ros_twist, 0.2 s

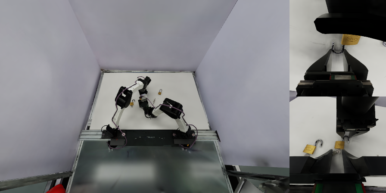R 331 68 22, 89 32 -31, 34 -94 0, 34. L 414 60 20, 31 12 -94, -34 94 1, 27. Camera -198 40 992, 52 0 -86, 0 -100 1

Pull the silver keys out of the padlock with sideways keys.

right_twist: {linear: {x: -0.004, y: 0.001, z: -0.002}, angular: {x: -0.02, y: -0.01, z: 0.00}}
right_gripper: {position: 0.033}
left_twist: {linear: {x: 0.000, y: 0.000, z: 0.000}, angular: {x: 0.00, y: 0.00, z: 0.00}}
left_gripper: {position: 0.000}
